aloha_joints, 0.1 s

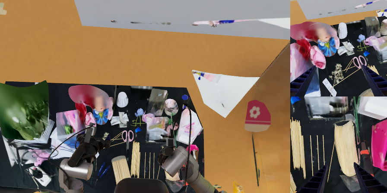R joints -29 -31 26 -125 -32 108 -41, 338 -153 138, 30 5 -95, 2 -100 -4, 57. L joints -8 10 6 -138 15 84 93, 437 213 248, 81 -14 -58, -19 -98 -2, 103. Camera 47 -34 1371, 48 1 -88, 4 -100 1
[-0.137, 0.166, 0.113, -2.417, 0.270, 1.457, 1.630, 1.00, -0.507, -0.549, 0.457, -2.177, -0.550, 1.891, -0.720, 0.55]

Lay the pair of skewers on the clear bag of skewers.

[-0.137, 0.166, 0.113, -2.417, 0.270, 1.457, 1.630, 1.00, -0.578, -0.470, 0.566, -1.978, -0.604, 1.911, -0.559, 0.30]
